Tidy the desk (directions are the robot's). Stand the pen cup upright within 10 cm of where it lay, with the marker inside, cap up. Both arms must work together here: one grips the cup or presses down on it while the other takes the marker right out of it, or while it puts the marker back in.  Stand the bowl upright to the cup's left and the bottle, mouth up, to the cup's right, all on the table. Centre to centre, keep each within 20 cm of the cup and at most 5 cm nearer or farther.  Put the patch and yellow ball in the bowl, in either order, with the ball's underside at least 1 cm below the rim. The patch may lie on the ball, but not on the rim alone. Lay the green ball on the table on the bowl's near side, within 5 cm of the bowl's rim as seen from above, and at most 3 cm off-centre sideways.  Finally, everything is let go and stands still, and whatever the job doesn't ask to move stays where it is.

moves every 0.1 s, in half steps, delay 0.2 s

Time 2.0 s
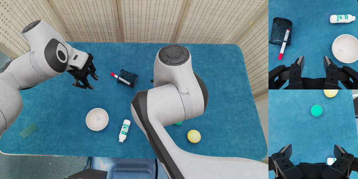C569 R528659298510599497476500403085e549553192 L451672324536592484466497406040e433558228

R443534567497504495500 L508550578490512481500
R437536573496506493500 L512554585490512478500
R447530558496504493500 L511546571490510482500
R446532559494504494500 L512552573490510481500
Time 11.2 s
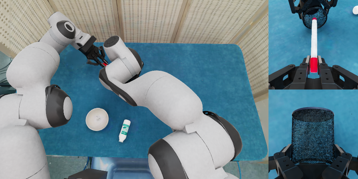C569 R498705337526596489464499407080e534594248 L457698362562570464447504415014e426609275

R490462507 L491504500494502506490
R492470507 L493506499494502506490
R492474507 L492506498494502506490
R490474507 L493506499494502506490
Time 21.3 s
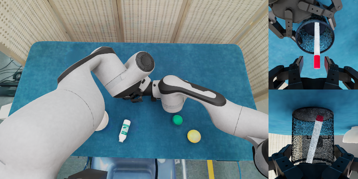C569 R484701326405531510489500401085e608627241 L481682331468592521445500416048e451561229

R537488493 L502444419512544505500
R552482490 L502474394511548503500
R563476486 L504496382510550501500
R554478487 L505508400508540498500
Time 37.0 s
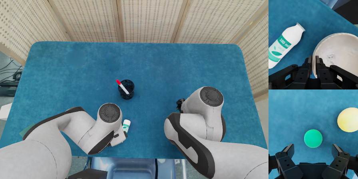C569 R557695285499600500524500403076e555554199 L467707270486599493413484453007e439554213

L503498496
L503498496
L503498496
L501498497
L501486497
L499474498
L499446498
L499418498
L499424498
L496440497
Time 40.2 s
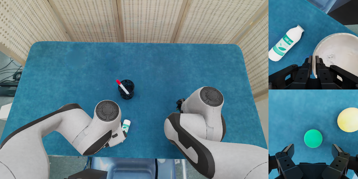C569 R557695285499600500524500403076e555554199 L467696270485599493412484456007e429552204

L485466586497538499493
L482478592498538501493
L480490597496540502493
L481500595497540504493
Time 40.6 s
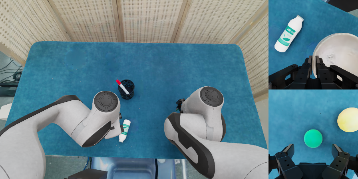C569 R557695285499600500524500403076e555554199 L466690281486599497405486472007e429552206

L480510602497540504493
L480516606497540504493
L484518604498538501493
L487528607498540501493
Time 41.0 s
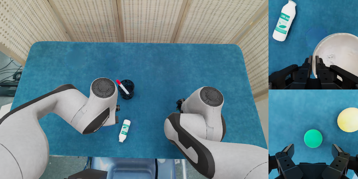C569 R557695285499600500524500403076e555554199 L463689293484599499402484491007e433553211

L490536608499540498493
L493540600499538498493
L495548587499536498493
L496552573500532500493
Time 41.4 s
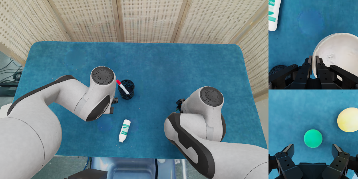C569 R557695285499600500524500403076e555554199 L460692306484599501402483510007e440555219

L498550560502528499493
L502540546501520497493
L505536534501514497493
L506530528501510497493
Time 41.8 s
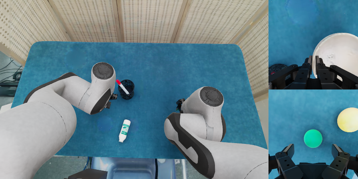C569 R557695285499600500524500403076e555554199 L459699312483598503404483523007e446559226

L506526524503508496493
L507526521503506496493
L507520521503506496493
L506520519503504496493
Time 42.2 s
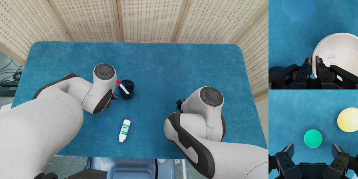C569 R557695285499600500524500403076e555554199 L459703313483598503405482527007e449561229

L506520519
L506520519
L504516520
L504512520
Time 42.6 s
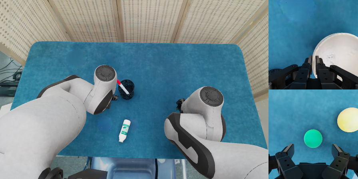C569 R557695285499600500524500403076e555554199 L459705313482598503406482527007e450562231

L505508522
L507504521
L507502521
L504502516
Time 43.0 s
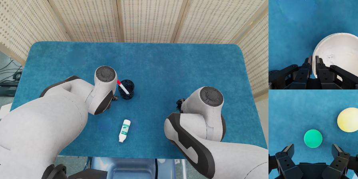C569 R557695285499600500524500403076e555554199 L459706314483598503405483528007e451562232

L501504511501500497525
L500502504502500499525
L501502502500500500523
L499502498500500500514
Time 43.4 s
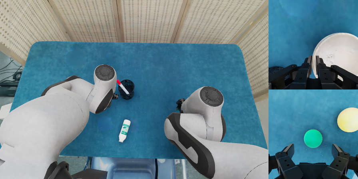C569 R557695285499600500524500403076e555554199 L460706316484599505405484528018e451563233

L500502496500500500505
L500502496
L500502496
hold
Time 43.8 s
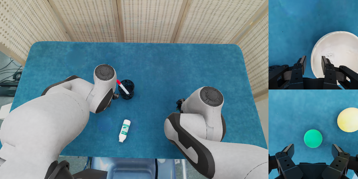C569 R557695285499600500524500403076e555554199 L460707316484599505405484528032e451563233

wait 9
R500520500 L504472498
R500542500 L508448498
R500572500 L503428494500486500500
R497596504 L495414487500474500500
R495586503 L491428484498476501500
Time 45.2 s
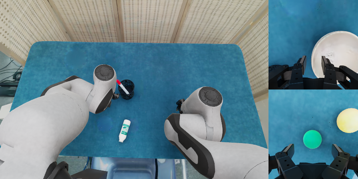C569 R557697285501600499524499403076e557555202 L460704317486599506405485527032e450562231

R493578504 L470436478499468503530
R492564507 L452448469499458503530
R494548510 L431456460501450502526
R493538513 L420460453501446502517
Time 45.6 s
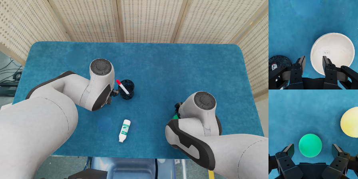C569 R558708284501600498524498403076e561558210 L459695316486599504402486511045e445558226

R493526513 L412464447500444500508
R493518513 L409466445500444500500
R495514512 L407470446502442499500
R494510510 L406474444502442499500
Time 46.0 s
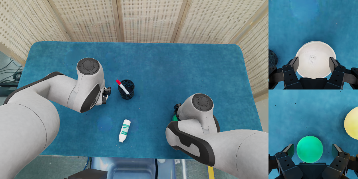C569 R558712284501600498524498403076e563560214 L448692311486599502402487484062e438556221

R495510507 L405476442502442499500
R497506504 L405480442502444499500
R499504503502502499460 L405482442502444499500
R501500502502502499460 L405484442501444497500
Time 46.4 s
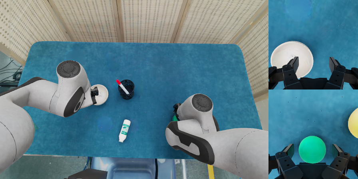C569 R557713285500600500524500403076e563561215 L434690306487599500411489456062e431554215

R500498500500500500460 L434484454499460498500
R499498498500500500460 L435486456499460498500
R499498498500500500460 L432488455500456500500
R499498498500500500460 L445490462498466501500
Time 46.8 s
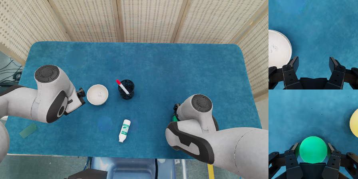C569 R557713286500600500523500403045e563561216 L422689301489599499424491436062e426553210

R499498498500500500460 L435492456498462501500
R499498498500500500460 L427494453500458500500
R499498498500500500460 L442494461498466501500
L434494458500462500500
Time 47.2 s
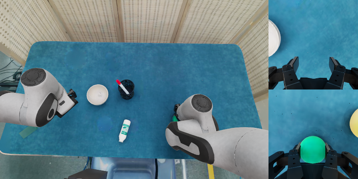C569 R557713286500600500523500403042e563561216 L413689297490599498438492422062e423553207

L431494456501458497500
L446494463500466500500
R499486498 L437498459500462500500
R499474498 L431500458502458499500
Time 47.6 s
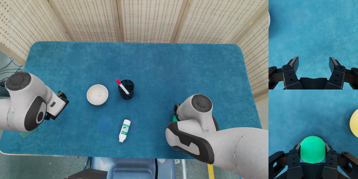C569 R557713286500600500523500403042e563561216 L403689293492600497454493411062e421553204

R499474498 L447500465500468500500
R503450496 L437500464502464499500
R507428492 L432502462504458498500
R510434490 L447502470502466499500
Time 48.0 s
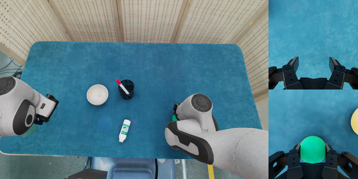C569 R556711287499600501523501403042e562560214 L394690288493600496471494405062e419553203

R512448489 L439506467504462498500
R512470484 L435508465504456498500
R510488481 L425512463504450498500
R509496479 L416518459504444498500
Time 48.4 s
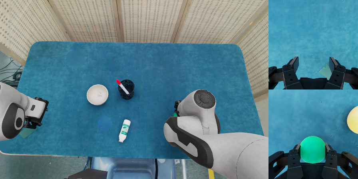C569 R556704288500600502523502403042e560558209 L384690284494600496490496401062e418553201

R507498483 L415524460503442496500
R504496491 L414528463503442496500
R501494497 L413532465502442499500
R500494500 L416532471500444500500
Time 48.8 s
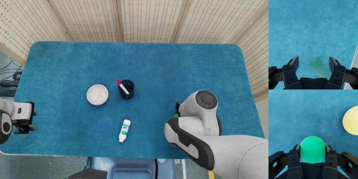C569 R557704285500600500523500403042e559557207 L372693278498600499517499402062e417553202

L434526479496460502500
L443526483496464502500
L449526486496468502500
L452526487496468502500
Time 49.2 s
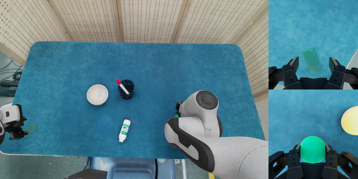C569 R557703285500600500524500403042e559557206 L363696274500600500541500409062e417554208

L457522487496476502500
L462522489496480502500
L470520491496482502500
L474520494496484502500
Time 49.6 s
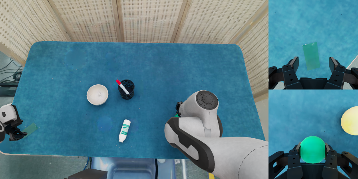C569 R557703285500600500524500403042e559556206 L358699272500600501554501416062e418555215

L479520495496486500500
L481520499497486499500
L481520499497486499500
L482518501498488501500
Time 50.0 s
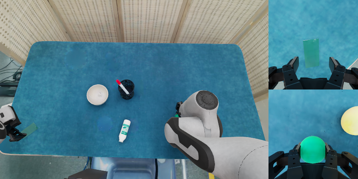C569 R557703285500600500524500403042e559556206 L356702271500600501562501421062e419556220

L485512501498494501500
L488508502
L490504503
L493502504
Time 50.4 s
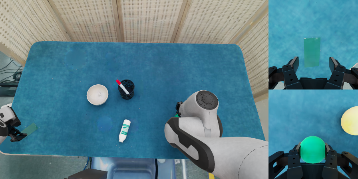C569 R557703285500600500524500403042e559556206 L355704271500600501566501425062e419557223

L493502504
L495502503
L496502502
hold
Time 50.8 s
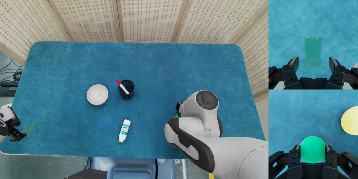C569 R557703285500600500524500403042e559556206 L354704271500600501566501425062e419558224

hold
hold
hold
hold
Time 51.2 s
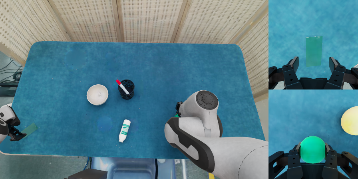C569 R557703285500600500524500403042e559557206 L354704271499600500565501424062e419558225

hold
hold
hold
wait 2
R478490505500490500490
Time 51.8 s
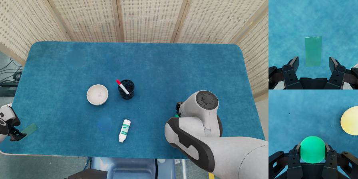C569 R557703285500600500523500403042e559557206 L354704271500600500565500424062e419558225

R458480507500482500490
R430474509500474500490
R408472511500472500490
R405470509499472498490
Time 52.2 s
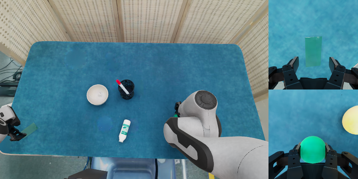C569 R553703286499600500529500404042e558557206 L354704271500600500565500424062e419558225

R402472508499472498490
R404476507501472497490
R405478509501474497490
R432482505501480497490
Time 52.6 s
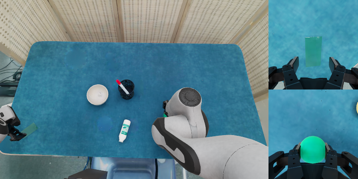C569 R538700287499600500542501409042e555556206 L354704271500600500565500424062e419558225

R433486507498480496490
R430490509498480496490
R415492512498476496490
R433496511498482496490
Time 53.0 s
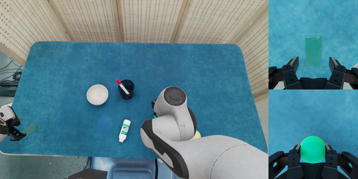C569 R527698288499600501551501414042e553557207 L354704271500600500565500424062e419558225

R426498510498482496490
R423500512498482496490
R410500515498480496490
R427500512499484498490
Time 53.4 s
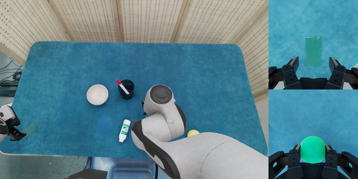C569 R516698289499600500560501420042e551558209 L354704272500600500565500424062e419558225

R423502512499484498490
R421502513500482496490
R410502515500480496490
R428502514500486496490
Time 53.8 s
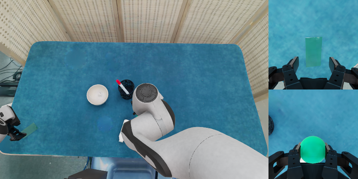C569 R505698290498600500567501426042e550559213 L354704272500600500565500424062e419558225

R424504514499484498490
R422504515501482497490
R411506516500480496490
R428504514500486496490
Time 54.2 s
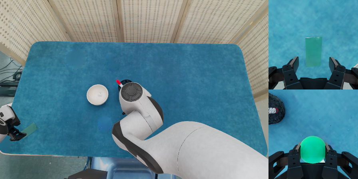C569 R494698291498600500574501433042e547562217 L354704272500600500565500424062e419558225

R424506514498484496490
R420506516501482497490
R408508520501480497490
R427506517501484497490
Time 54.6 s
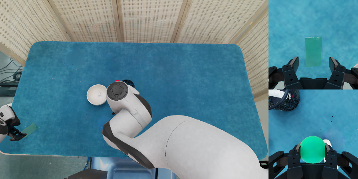C569 R483699292499600500580501440042e545565222 L354704271500600500565500424062e419558225

R423510517501484497490
R421512518500482496490
R410512519500478496490
R428510518501484497490
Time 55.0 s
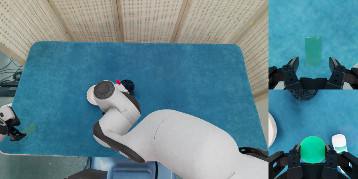C569 R471700292498600500585501448042e541569227 L354704271500600500565500424062e419558225

R425514520501482497490
R423518521503478496490
R418522524503474496490
R436518521503480496490
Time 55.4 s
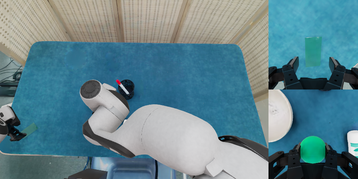C569 R460701293498600499590501456042e537573231 L354704271500600500565500424062e419558225

R445524521503480496490
R455526522503480496490
R460528522503480496490
R468522520503484496490
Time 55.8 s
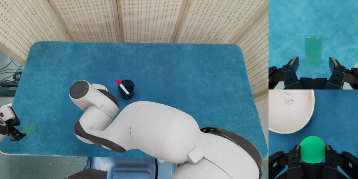C569 R451704294498600499593501465042e533579235 L354704271500600500565500424062e419558225

R478522519503490496490
R488522516504492495490
R495522516504494495490
R496520514504494495490
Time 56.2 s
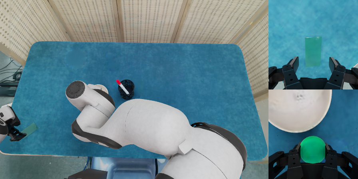C569 R447708294498600498595501469042e531583238 L354704271500600500565500424062e419558225

R496514514505496497490
R494514515505496497490
R494514515505496497490
R492514514
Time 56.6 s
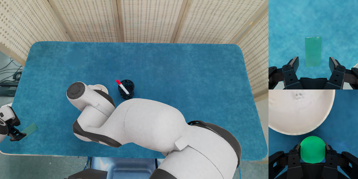C569 R448711294499600498596500470042e530584239 L354704271500600500565500424062e419558225

R492510514
R492506514
R492502514
R492500514
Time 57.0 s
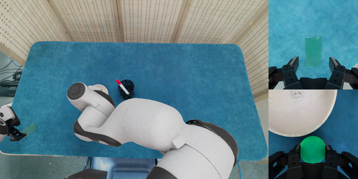C569 R448713294500600498596499471042e529586240 L354704271500600500565500424062e419558225

R492500511504500500524
R495500507503500501524
R497500504501502502524
R499500503501502502517
